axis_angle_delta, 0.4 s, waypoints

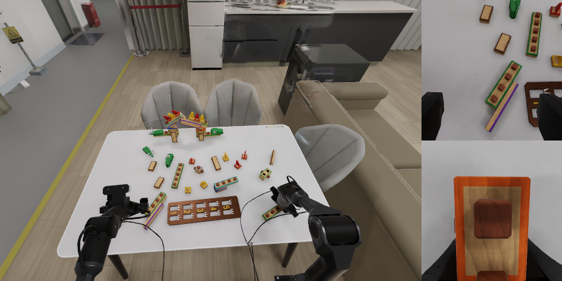R 315 -333 40, 17 -20 -97, -88 -48 -5, 31. L 270 300 233, 68 3 -73, 2 -100 -2, 80. Camera -68 23 907, 69 -3 -72, -5 -100 0

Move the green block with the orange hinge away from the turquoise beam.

right position: -0.8 -0.7 -1.0; rotation: -0.38 0.92 0.06 3.1; gripper: 0.0
left rotation: 0.37 0.37 -0.85 0.1; gripper: 8.0
